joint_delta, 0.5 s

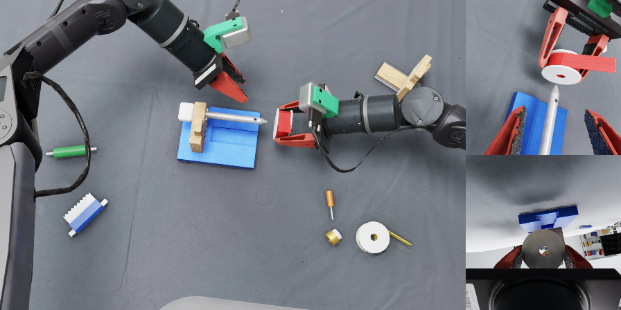R joints 13 152 -100 44 -37 -70, 461 -24 68, -4 89 -45, -98 4 17, 54. L joints -25 167 -132 -44 73 46, 501 60 123, -32 -71 -62, -80 -15 58, 46. Camera 206 41 921, 22 2 -97, 9 -100 0

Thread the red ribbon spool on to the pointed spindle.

R499512492497502503459 L500500500500500500501
